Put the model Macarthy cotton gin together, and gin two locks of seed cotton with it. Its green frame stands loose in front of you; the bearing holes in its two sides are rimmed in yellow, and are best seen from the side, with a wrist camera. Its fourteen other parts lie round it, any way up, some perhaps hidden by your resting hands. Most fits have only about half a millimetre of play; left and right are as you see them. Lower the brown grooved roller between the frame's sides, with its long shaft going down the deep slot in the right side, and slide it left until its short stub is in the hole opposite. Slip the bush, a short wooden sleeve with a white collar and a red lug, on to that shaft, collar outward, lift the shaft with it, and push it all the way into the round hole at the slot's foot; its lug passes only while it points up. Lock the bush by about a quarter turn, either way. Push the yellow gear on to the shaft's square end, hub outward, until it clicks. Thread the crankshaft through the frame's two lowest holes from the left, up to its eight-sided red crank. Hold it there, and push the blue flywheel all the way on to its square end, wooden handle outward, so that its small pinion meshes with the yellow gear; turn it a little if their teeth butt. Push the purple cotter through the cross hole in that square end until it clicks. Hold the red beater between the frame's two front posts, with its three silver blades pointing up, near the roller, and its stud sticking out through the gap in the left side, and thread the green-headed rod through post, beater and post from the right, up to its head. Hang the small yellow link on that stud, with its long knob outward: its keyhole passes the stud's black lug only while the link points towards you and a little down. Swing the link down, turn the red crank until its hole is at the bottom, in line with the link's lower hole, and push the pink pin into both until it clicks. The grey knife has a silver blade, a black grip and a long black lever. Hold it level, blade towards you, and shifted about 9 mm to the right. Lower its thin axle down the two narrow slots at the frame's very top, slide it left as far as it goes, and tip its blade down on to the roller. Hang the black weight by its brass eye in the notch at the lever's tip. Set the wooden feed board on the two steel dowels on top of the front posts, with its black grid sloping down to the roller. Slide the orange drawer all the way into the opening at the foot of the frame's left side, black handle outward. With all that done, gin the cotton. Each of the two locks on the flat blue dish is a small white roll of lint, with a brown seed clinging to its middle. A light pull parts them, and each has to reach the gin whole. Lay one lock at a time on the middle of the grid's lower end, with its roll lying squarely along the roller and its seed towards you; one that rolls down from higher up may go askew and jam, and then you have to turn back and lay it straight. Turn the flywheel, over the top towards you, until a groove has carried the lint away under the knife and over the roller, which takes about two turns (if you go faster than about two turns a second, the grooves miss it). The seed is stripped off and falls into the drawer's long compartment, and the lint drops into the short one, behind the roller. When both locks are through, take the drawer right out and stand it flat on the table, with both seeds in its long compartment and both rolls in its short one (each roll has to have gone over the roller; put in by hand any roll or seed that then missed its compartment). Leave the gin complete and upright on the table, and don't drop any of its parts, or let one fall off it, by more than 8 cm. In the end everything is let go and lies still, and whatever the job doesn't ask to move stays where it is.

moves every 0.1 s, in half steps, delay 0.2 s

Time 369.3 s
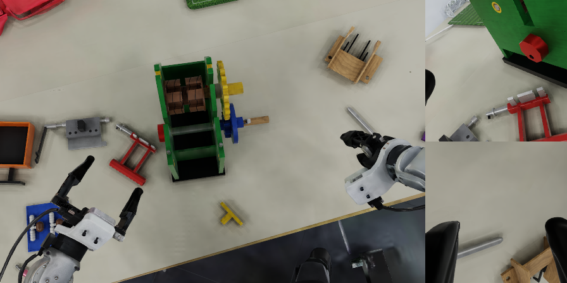C576 R561695302470586542431450553049e591636244 L458677283543516589578544455081e435645206

R594500514506498452500 L498492479497486460500
R595506509506498452500 L508486479501486459500e503508482
R594508506503498453500 L511484482503484461500
R567504505501500467500 L505486491502486478500
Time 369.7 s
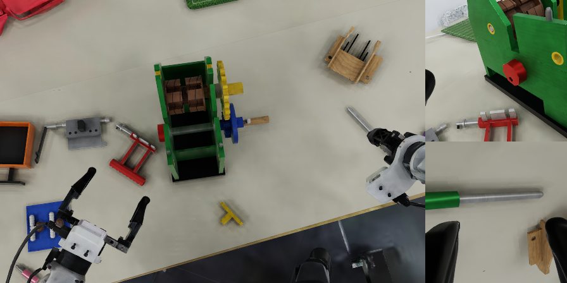C576 R573695303489589544420466549049e592637243 L461674279543505590587523457081e436645204

R562504503500498471500 L505480497504488485500
R558504500499498473500 L504492495502488486500
R561506499499498473500 L507494491501488488500
R552502500500498477500 L507500491500492492500
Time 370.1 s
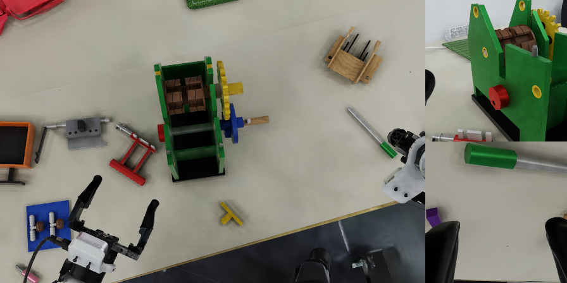C576 R583696304505589545414481547049e592636243 L464669277537492592593506463081e436647202

R543500502500498479500 L501506496496494499500
R537500500499500483500 L494514500495496505500
R535502500500500485500 L492518500491496508500
R536504498500502485500 L489520501491498510500
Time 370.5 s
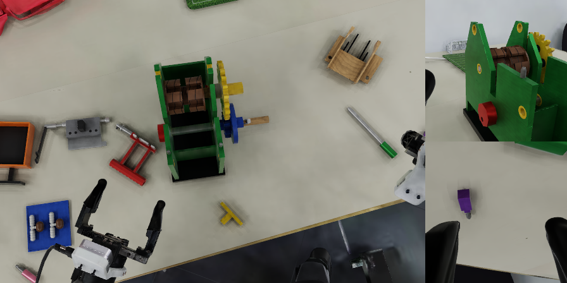C576 R589697304514588545411492545049e592636243 L467666276533485593594499467081e436649201

R534502497500500485500 L489520501491498508500
R534502497498502485500 L489520501491496508500
R532500499499502487500 L489518501494496507500
R526502497498502491500 L494512500495498505500
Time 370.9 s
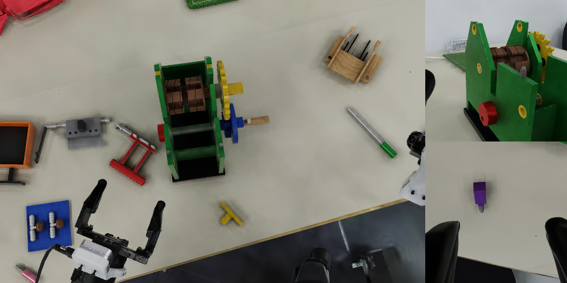C576 R592697304519587545410496544049e591636243 L467667275533486593594500467081e436649201

R519500499 L498506501
R517502499
R515502498
R515500498
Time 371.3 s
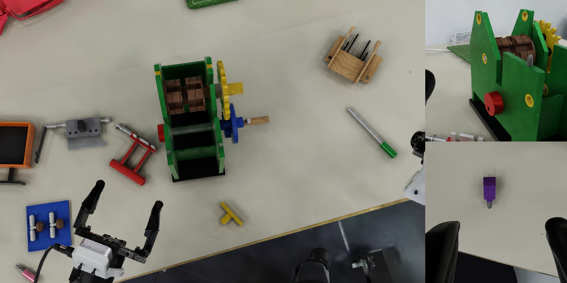C576 R594697304521587545410499544049e591636243 L466669276532489594595501468081e436648201

R513500499
R508498500
R504500499
hold
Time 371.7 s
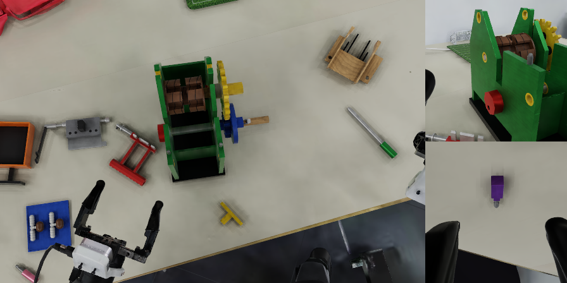C576 R596697303523587544410501545049e591636243 L466669276532490594595501468081e436648201

hold
R508518515502500501479
R513534529504498501479
R524530524504506499487
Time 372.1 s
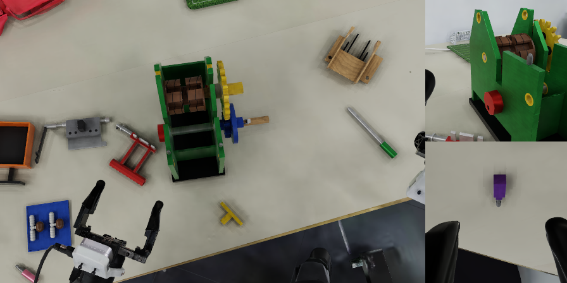C576 R595697304522587545410501543044e590635245 L466669276532489594595501468081e436648201

R524532517506512508500
R504512537512504508500
R509518526507504504500e490524520
R508512523508504502500e500524508
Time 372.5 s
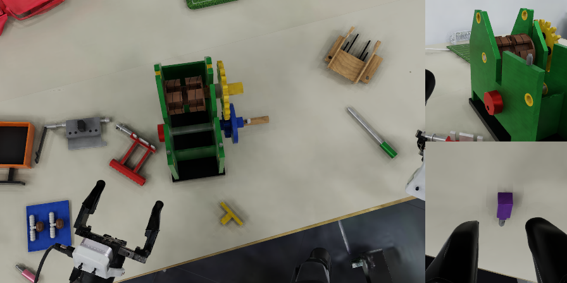C576 R598705307522587543409502542027e581630256 L466669276532489594595501468081e436648201

R509506519506504502500
R508500515
R507500512
R510506509
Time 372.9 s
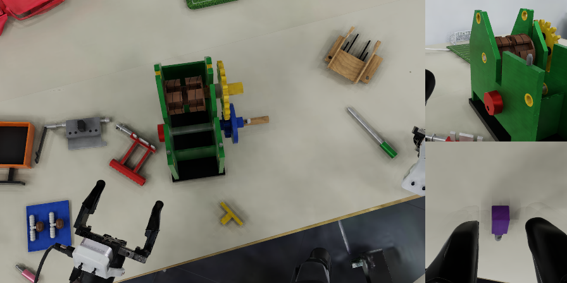C576 R598708310522587545410500543027e579634259 L466669276532489594595501468081e436648201

R512510508
R508504515
R504498514
R505498504
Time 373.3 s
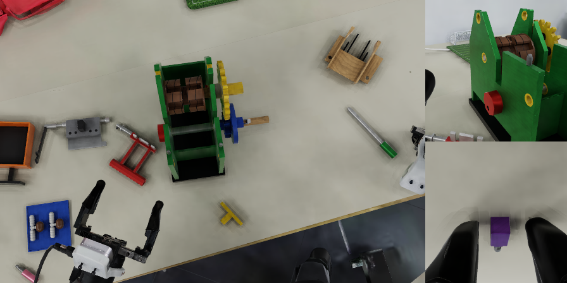C576 R598710311522586545410500543027e580637259 L466669276532489594595501468081e436648201

R505498497
R507498496
R509498496
R510498495
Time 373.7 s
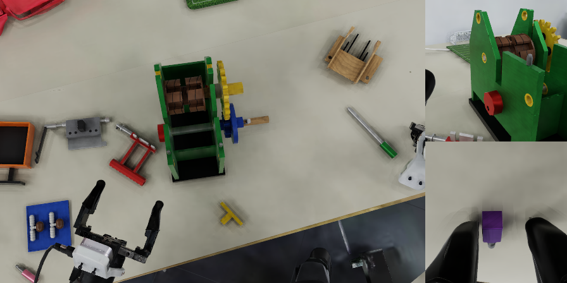C576 R598710312521586546410499543027e580638259 L466669276532489594595501468081e436648201

R509498496
R507500496
R507498498
R504498499
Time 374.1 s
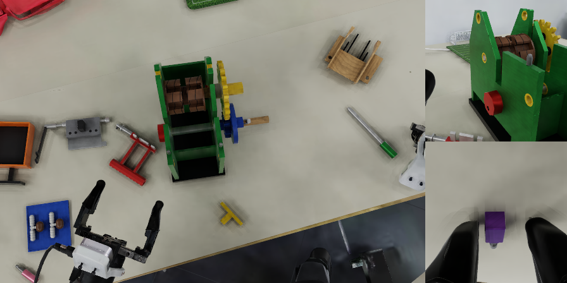C576 R598710312521586546410500543027e580638259 L466669276532489594595501468081e436648201

hold
hold
hold
R499500502502500501472
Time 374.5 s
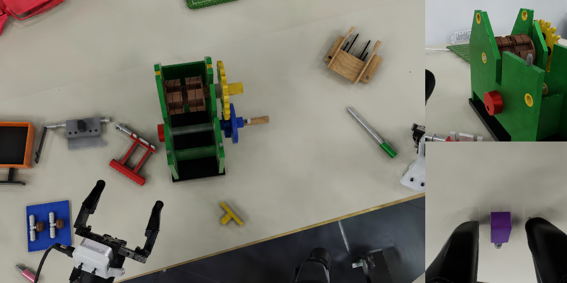C576 R599710311522586545410500543027e580638259 L466669276532489594595501468081e436648201

R499500502502500501472
R499500502502500501486
R501500498500500500491
R501500498500500500491
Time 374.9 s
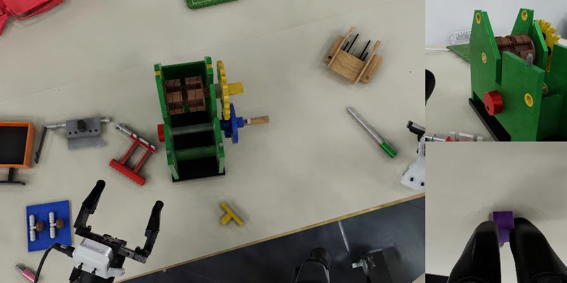C576 R599710312522586546410500543009e580638259 L466669276532489594595501468081e436648201

R500500500500500500491
R500490500
R500480500
R505464483
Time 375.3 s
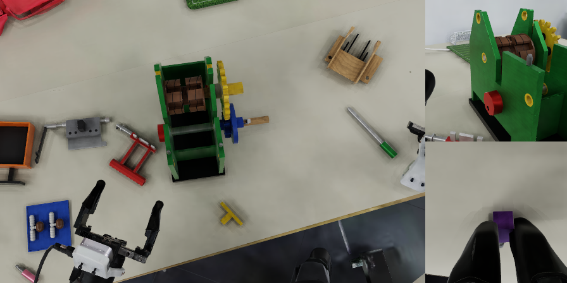C576 R599710311522586546410499544009e581637258 L466669276532489594595501468081e436648201

R507456462
R501472469
R488496482494494500491
R488506497496494499491
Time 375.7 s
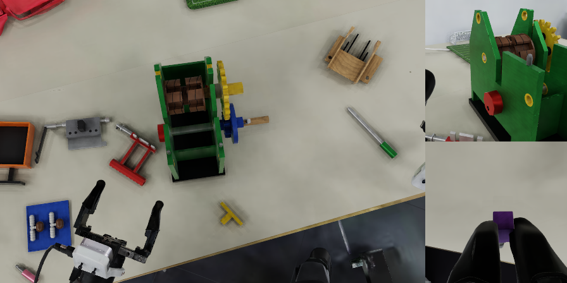C576 R602702308523585547411498546009e585633253 L466669276532489594595501468081e436648201

R491502502
R493500502
R495500503
R493500502
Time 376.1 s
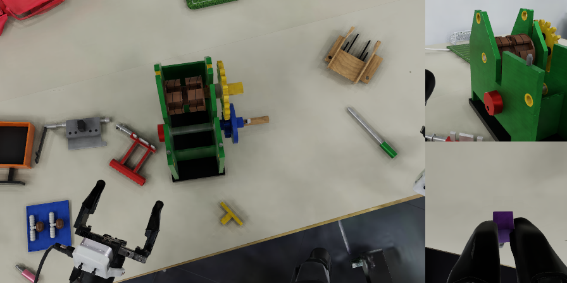C576 R601702307522586546410499544009e586633251 L466669276532489594595501468081e436648201

hold
hold
hold
hold
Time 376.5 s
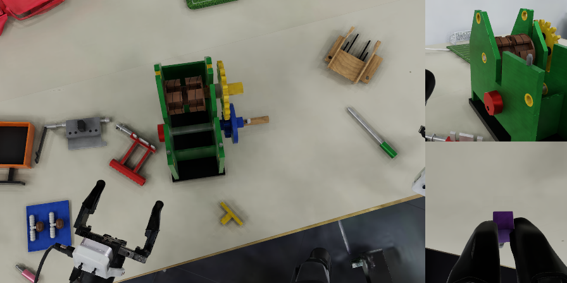C576 R600702307522586546410499543009e586633251 L466669276532489594595501468081e436648201

R502498501e500500500
R505494504502504501491e501498498
R510486507506508502491e504498495
R516478509510516503491e505496491
R519468514515520506491e508494488
R523462513518526509491e509494484
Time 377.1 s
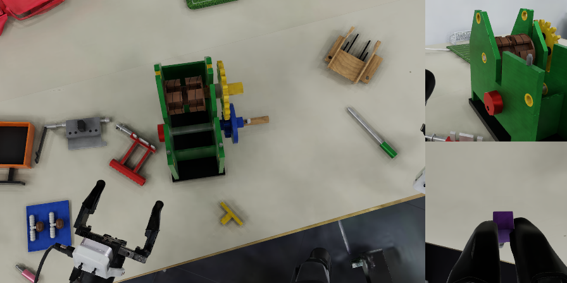C576 R601701308523585548411499546009e586632251 L466669276532489594595501468081e436648201

R528464510519530512491e512496481
R531464507521534514491e512498479
R529464506522536519491e513502477
R525464507524540524491e515506475
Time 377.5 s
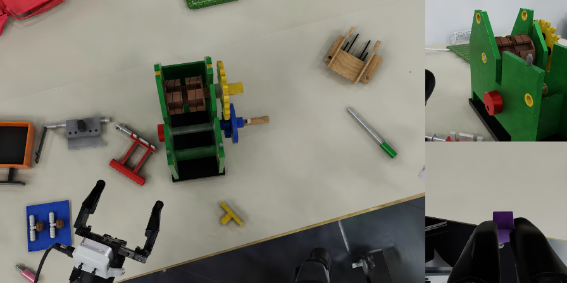C576 R606694310527581553420489559009e588632248 L466669276532489594595501468081e436648201

R524472503523542527491e515514475
R521488493518544532491e518522474
R519514478508544536491e517530478
R504528478505540541491e513532483
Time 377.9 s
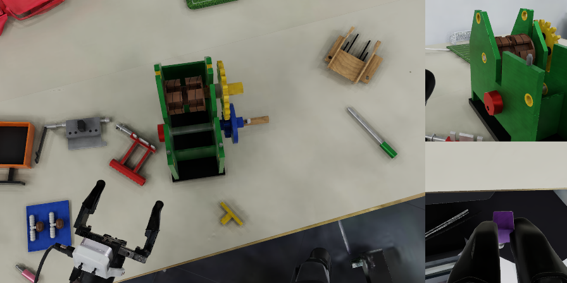C576 R610686313528575560440465572009e591634244 L466669276532489594595501468081e436648201

R487528488506538545491e510534488
R467530499506534552491e508538494
R446534505502530557491e504542501
R429538509499524560491e500544506
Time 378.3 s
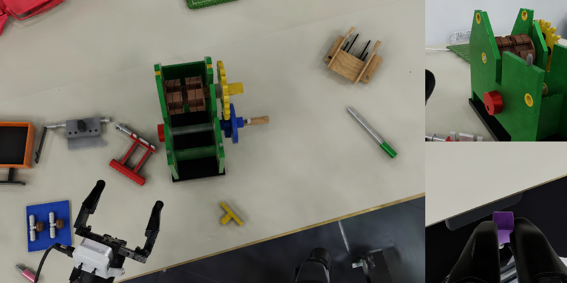C576 R610689311523578558466450580009e593640241 L466669276532489594595501468081e436648201

R412540510494518563491e496546513
R391536517492510564491e492544521
R374528520490504564491e486544527
R362518519488498563491e482540532
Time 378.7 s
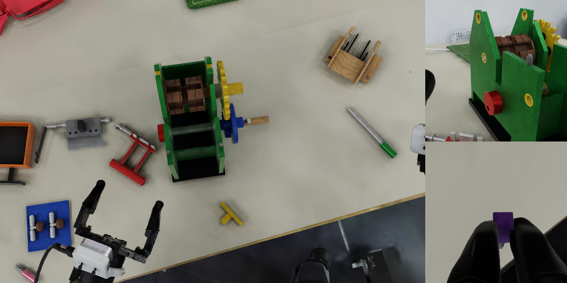C576 R598696314502582557499443582009e593648242 L466669276532489594595501468081e436648201

R351504518485490560491e479536538
R340492514485482560491e473530542
R339478510484478556491e470524546
R342468499484474549491e468518545
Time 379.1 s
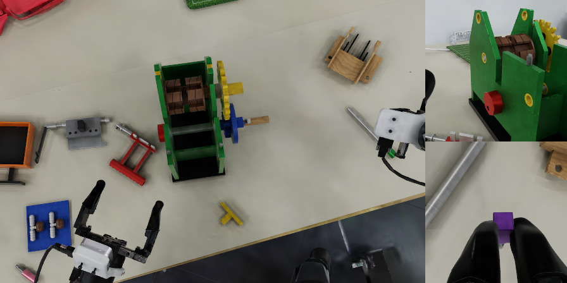C576 R573699318469580551518453586009e589656248 L466669276532489594595501468081e436648201

R345460491483470545491e466514544
R352450485487466540491e465506544
R360444479488464536491e465502542
R377442473489466532491e466498538
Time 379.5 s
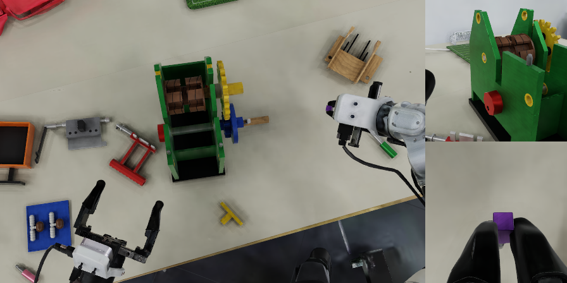C576 R542693319436569534515468594009e582660257 L466669276532489594595501468081e436648201

R390444469488468526491e467496534
R406446467491470523491e471492529
R420448469494472519491e474490526
R435456471496476515491e479490521
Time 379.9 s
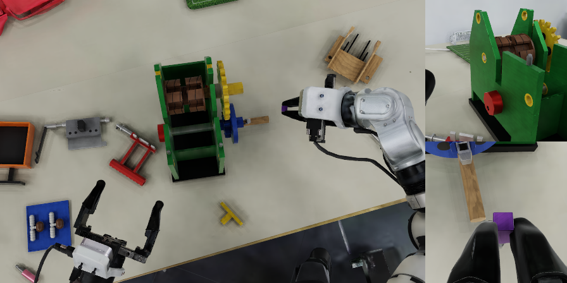C576 R525686315423561518503476597009e577660263 L466669276532489594595501468081e436648201

R450462477497480512491e483492516
R469470485500488508491e489494509
R484478491500492506491e496496505
R489480495503496505491
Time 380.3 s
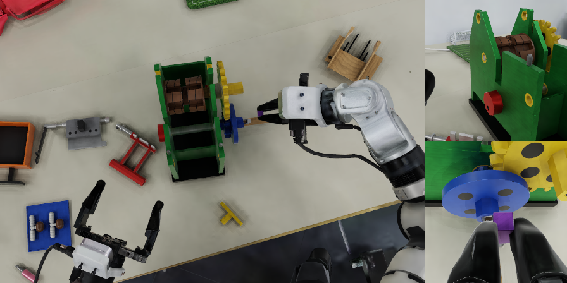C576 R514681311417556505492480598009e573659267 L466669276532489594595501468081e436648201

R491482495503496505491
R490480497505496505491
R490480497505496505491
R490480497505496505491
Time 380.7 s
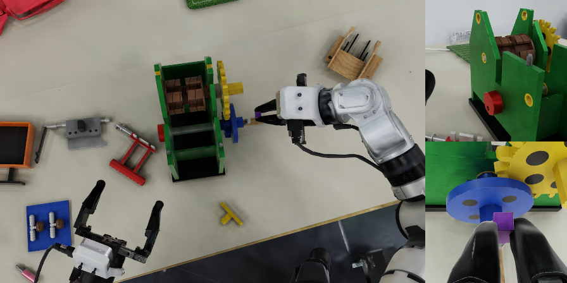C576 R514681310417556504492480598009e573659267 L466669276532489594595501468081e436648201

R492484498503496503491
R496488501
R500494500
hold
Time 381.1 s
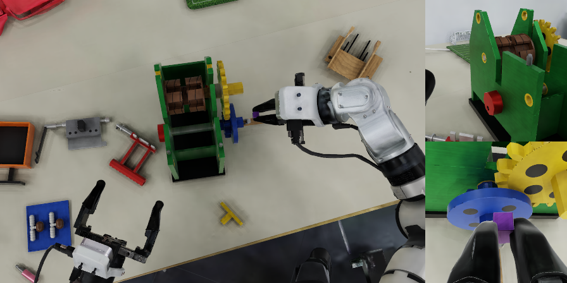C576 R513679310416554504491479597009e573659267 L466669276532489594595501468081e436648201

hold
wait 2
R493506496498494506491
R484508491499488510491
R480510490499486512491
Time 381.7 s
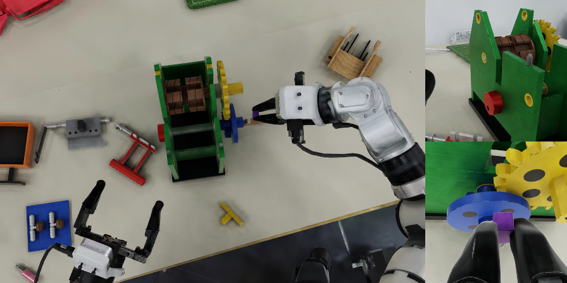C576 R513679310416554503490478597009e572659267 L466669276532489594595501468081e436648201

R488508492498490508491
R494512498
R498516501
R498516501
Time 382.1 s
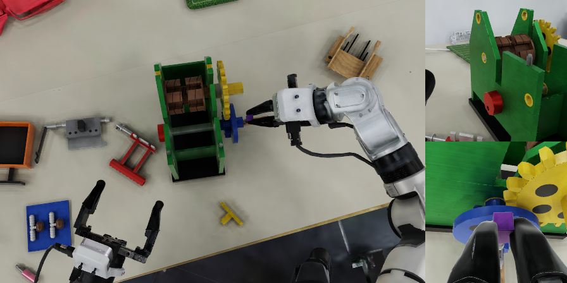C576 R511679309413549497485479597009e571661268 L466669276532489594595501468081e436648201

R498518501
R498520501
R498518501
R498514499
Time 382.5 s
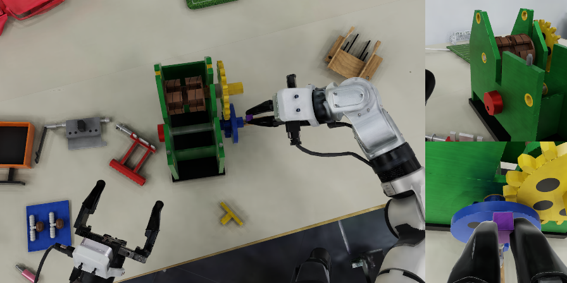C576 R510681309412548497485479597009e570662268 L466669276532489594595501468081e436648201

R499510498
R499508498
R497506497
R497506497
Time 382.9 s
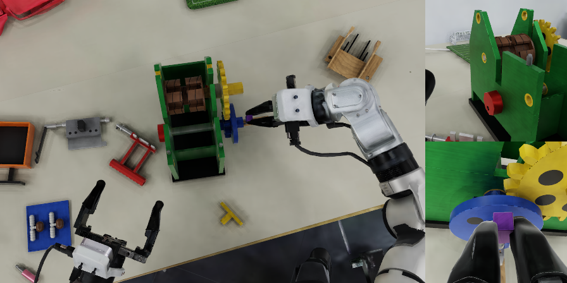C576 R510683309413548497485479597009e569662268 L466669276532489594595501468081e436648201

R499504498
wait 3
R498506501502502499491
R493512502
R494510500
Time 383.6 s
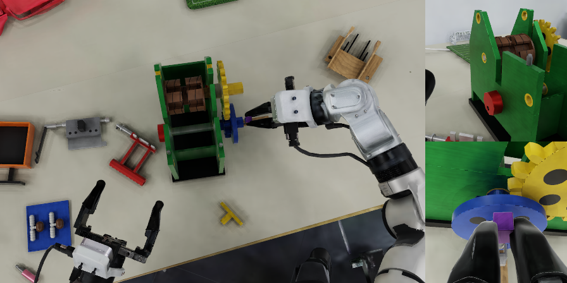C576 R510683309413549497485479597009e569663268 L466669276532489594595501468081e436648201

R498504501
hold
hold
hold
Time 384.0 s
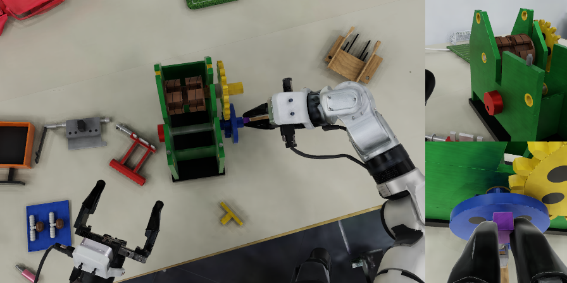C576 R510685309413550498485478596009e569663268 L466669276532489594595501468081e436648201

R499502502502500501491
R499506502
R499508502
R499510502502502501491
R499506502
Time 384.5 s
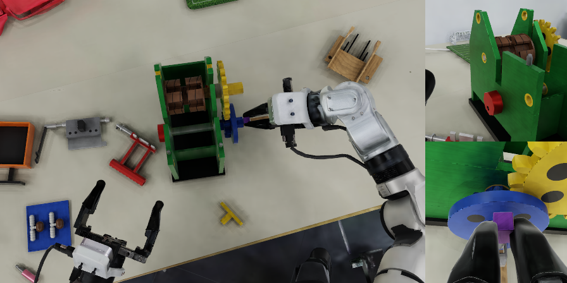C576 R510685309413549498485478596009e569663268 L466669276532489594595501468081e436648201

hold
hold
hold
R498500499
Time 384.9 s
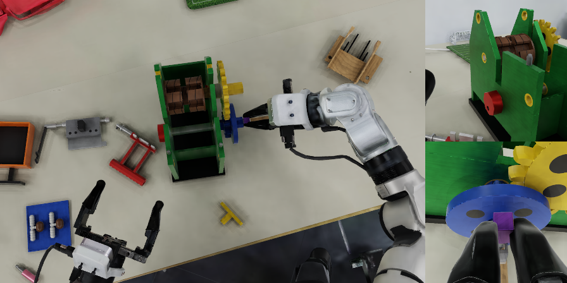C576 R510686310413549499486477596009e569664267 L466669276532489594595501468081e436648201

R498502501
R500506500
R502510499498500499491
R505512497497500497491
R507514498495502496491
R507514498495502495491
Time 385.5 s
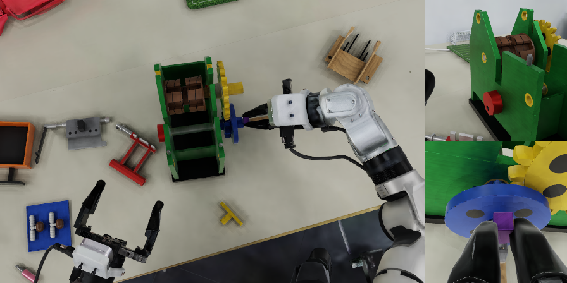C576 R510687310413549499486477596009e569664267 L466669276532489594595501468081e436648201

R507516498495502495491
R507518498495502495491
R506516500
R504514501498500499491
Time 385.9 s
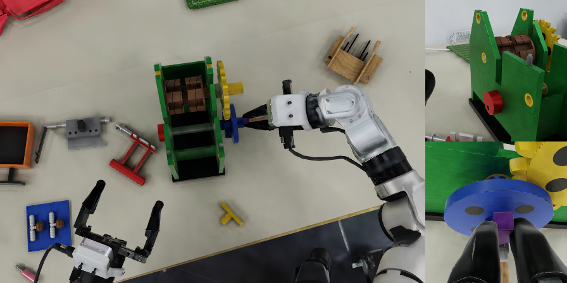C576 R510688310413550500487477596009e568664267 L466669276532489594595501468081e436648201

R499510502499498502491
R500506500
R500504500
R501504498
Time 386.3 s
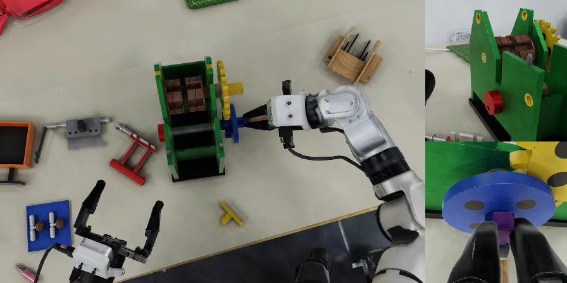C576 R510689310413549499486477596009e568665267 L466669276532489594595501468081e436648201

R501504498
R501504498
R501504498
R501504498
R501504498
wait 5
R500502500
R500500500502500501491
R500500500502500501520
R500500500502500501520
R500498500502500501515
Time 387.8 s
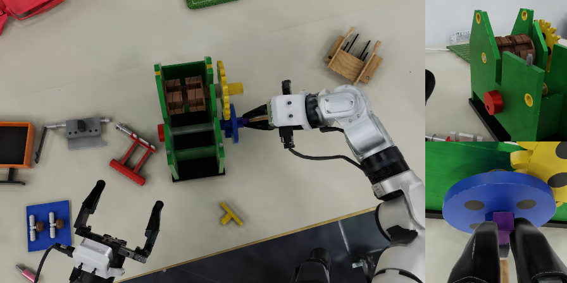C576 R510690310413550499486477596013e568665267 L466669276532489594595501468081e436648201

R498486506
R498486506
R501488504
R501492502
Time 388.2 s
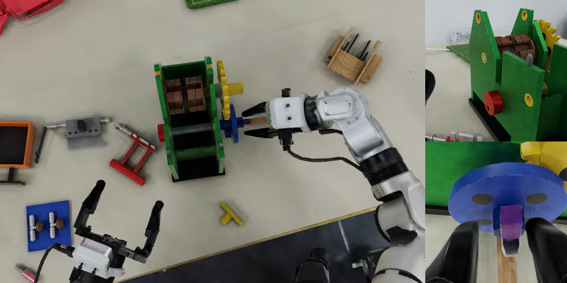C576 R510690310414550498485478596028e568665267 L466669276532489594595501468081e436648201

R524480503 L497490495512508510471
R548472501 L495480490522516519471
R560462494494504513500 L491474487530522525483
R552460486488508526500 L492472485532526526500
